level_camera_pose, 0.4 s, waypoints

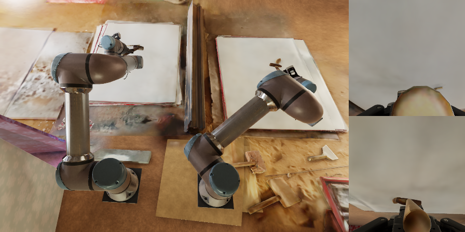R 752 967 907, 11 55 83, -99 3 11, 21. L -325 908 1089, 15 74 65, -96 -4 27, 26. Camera 1082, 0 85 52, 100 0 0
R688742477511555583401503511021 L419727522515574565404496527026

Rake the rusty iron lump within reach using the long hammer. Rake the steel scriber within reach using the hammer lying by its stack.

R697743508543550575413500550000 L414728557498570572400499497000
